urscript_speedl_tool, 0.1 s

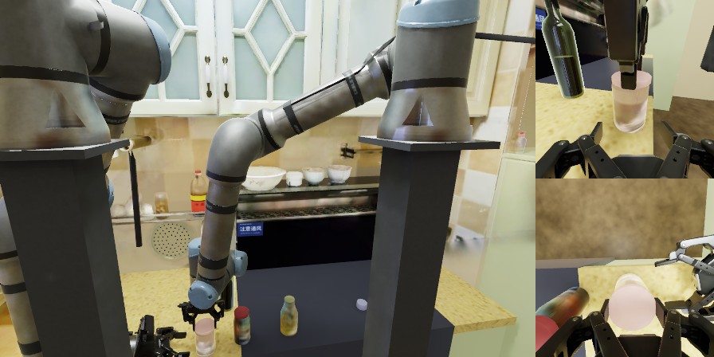R -219 715 762, 0 100 -1, -99 0 -15, 69. L -277 769 743, 87 32 38, 40 0 -92, 87. Camera 815, 0 23 97, 100 0 0

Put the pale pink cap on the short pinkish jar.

speedl(in_tool([0.000, -0.001, 0.007, 0.00, 0.00, 0.00]), a=5) # right
rq_move(171) # right
speedl(in_tool([0.000, 0.000, 0.000, 0.00, 0.00, 0.00]), a=5) # left
rq_move(1) # left
